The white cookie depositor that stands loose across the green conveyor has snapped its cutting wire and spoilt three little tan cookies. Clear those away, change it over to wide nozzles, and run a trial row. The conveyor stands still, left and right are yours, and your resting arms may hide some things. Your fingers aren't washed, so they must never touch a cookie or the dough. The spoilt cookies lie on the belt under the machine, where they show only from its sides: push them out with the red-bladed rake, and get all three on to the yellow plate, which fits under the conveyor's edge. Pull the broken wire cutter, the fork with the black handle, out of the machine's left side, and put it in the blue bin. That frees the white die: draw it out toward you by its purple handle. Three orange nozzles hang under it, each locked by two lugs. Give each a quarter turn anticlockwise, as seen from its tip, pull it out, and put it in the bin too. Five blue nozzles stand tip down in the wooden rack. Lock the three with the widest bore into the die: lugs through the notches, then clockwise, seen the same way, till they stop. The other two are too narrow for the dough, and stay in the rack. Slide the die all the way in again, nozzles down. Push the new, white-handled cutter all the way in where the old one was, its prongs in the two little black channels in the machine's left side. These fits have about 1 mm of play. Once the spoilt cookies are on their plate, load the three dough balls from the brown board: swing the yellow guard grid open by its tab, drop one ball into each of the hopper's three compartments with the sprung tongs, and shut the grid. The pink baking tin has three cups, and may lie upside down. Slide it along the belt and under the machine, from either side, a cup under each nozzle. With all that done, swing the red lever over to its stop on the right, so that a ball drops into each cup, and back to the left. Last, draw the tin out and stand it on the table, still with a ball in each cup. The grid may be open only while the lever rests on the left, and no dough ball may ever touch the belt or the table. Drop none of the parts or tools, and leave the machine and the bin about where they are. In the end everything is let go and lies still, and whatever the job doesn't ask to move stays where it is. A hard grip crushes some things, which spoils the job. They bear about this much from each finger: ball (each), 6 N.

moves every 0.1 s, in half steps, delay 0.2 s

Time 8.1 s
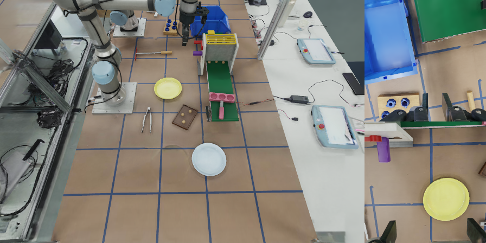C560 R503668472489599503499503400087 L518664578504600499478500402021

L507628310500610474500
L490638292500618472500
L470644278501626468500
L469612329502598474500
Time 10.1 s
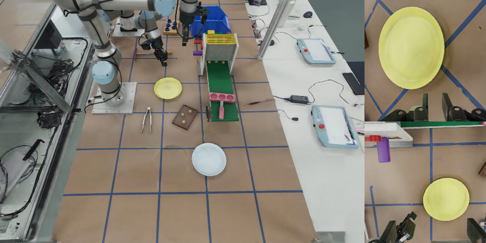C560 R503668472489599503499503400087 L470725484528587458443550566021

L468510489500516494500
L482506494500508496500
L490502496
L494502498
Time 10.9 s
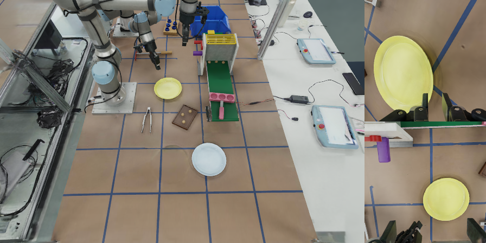C560 R503668472489599503499503400087 L461728481527585454458553573021

hold
L508518488
L519560462
L531604437
L531618433
L525596448
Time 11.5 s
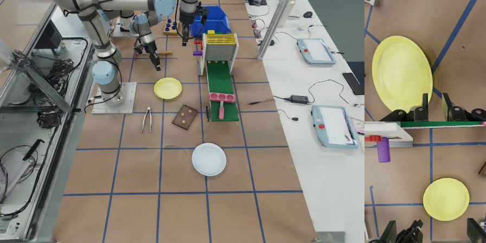C560 R503668472489599503499503400087 L462731479527585454458553573021

L515566466
L508536480
L504516490
L502506494
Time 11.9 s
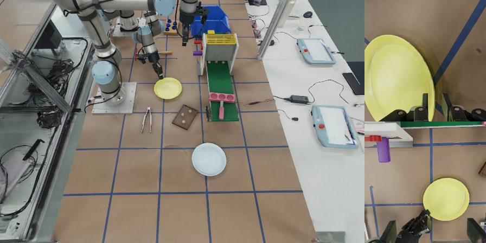C560 R503668472489599503499503400087 L465743473527585454458553573021

hold
hold
hold
hold
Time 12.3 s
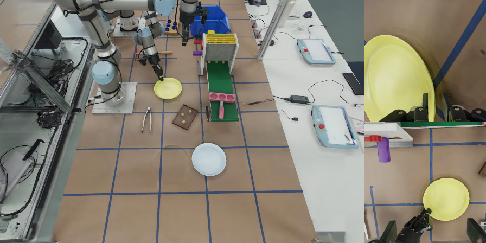C560 R503668472489599503499503400087 L465744472527585454458553573021

hold
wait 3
L500500502500500500478
L500500502500500500478
L502502502500500500478
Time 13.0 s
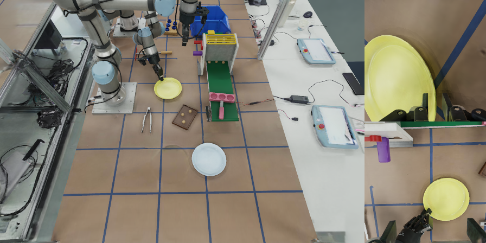C560 R503668472489599503499503400087 L465744472527585454458553573021

L502500500
L502500500500500500486
L502500500500500500495
L500500500500500500495
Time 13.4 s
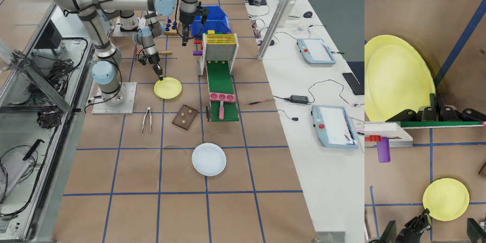C560 R503668472489599503499503400087 L465744472527585454458553573004

L530492493500486500500
L584472487500462502496
L612462484500448502496
L598468486500454502496
L568478491500468500496
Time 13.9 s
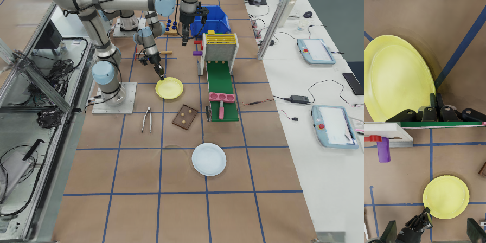C560 R503668472489599503499503400087 L469743471529585456453553571004

L538488495500482500496
L518494498500490500496
L508498500
hold
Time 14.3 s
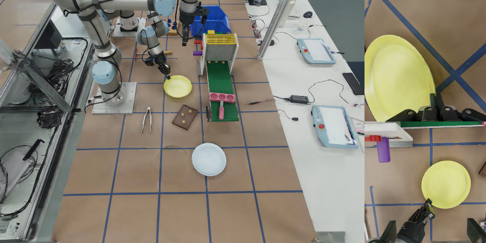C560 R503668472489599503499503400087 L479739470536585461443553563004

hold
hold
L522504494500490500496
L574506483500468500496
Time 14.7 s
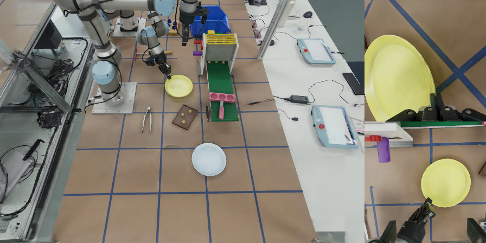C560 R503668472489599503499503400087 L480739470536585461442553561004

L622504474500444500496
L634502474500438498496
L608500480500450498496
L572500489500468498496
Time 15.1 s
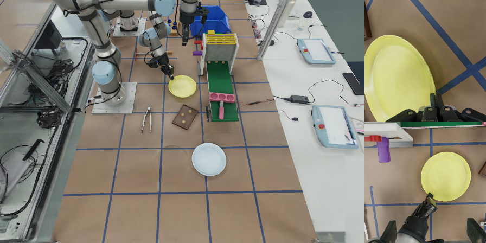C560 R503668472489599503499503400087 L487739468540585466435553554003

L538500495500482498496
L518500498500492500496
L508500500
hold
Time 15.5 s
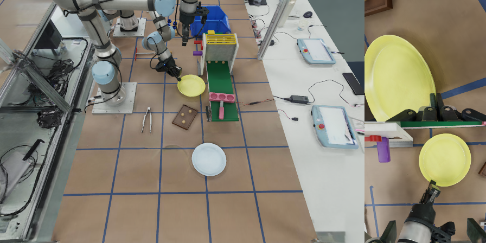C560 R503668472489599503499503400087 L497740466546585473427553543003

hold
hold
hold
hold
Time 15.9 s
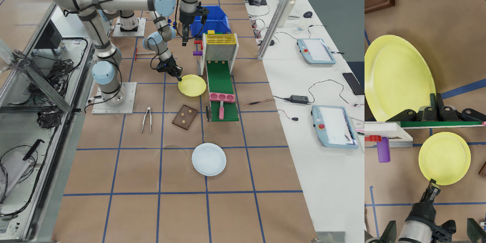C560 R503668472489599503499503400087 L498740466546585474426553542003

L544506497498500498496
L628520498496500492496
L672526499494500488496
L654524501496500490496
L610518502498500492496
L564510503
L532504501
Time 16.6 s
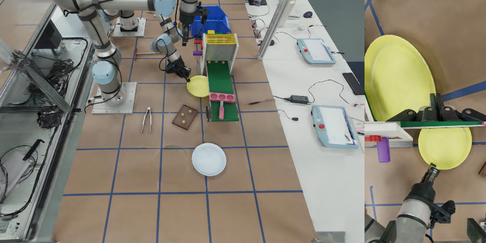C560 R503668472489599503499503400087 L512742466549583472428556541003

L516502500
L508500500
hold
hold
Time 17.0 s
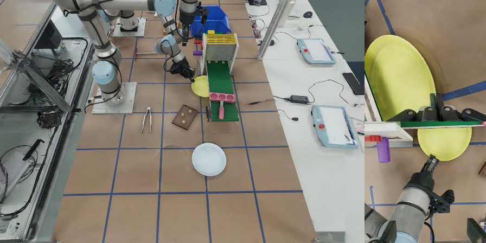C560 R503668472489599503499503400087 L519743467550582472429557541003

hold
hold
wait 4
L498500500500500500518
L498500498500500500518
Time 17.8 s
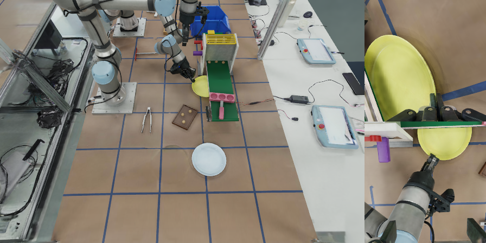C560 R503668472489599503499503400087 L520743467550582472429558541003

L498498498500500500518
L500498498498500500518
L500498500500500500513
hold
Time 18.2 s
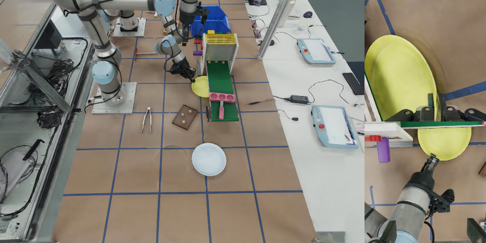C560 R503668472489599503499503400087 L520743467550582472429557541015

hold
L484482510500500502500
L453452531500502506500
L437438541498502508500
L445446537498502508500
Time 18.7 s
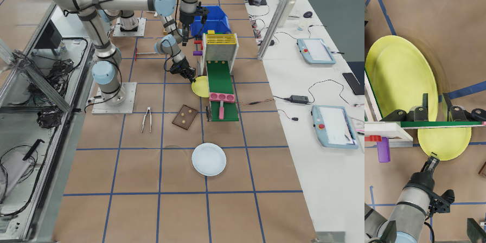C560 R503668472489599503499503400087 L519742467550582472429557541021

L458462527
L476480516
L488492508
L496498504
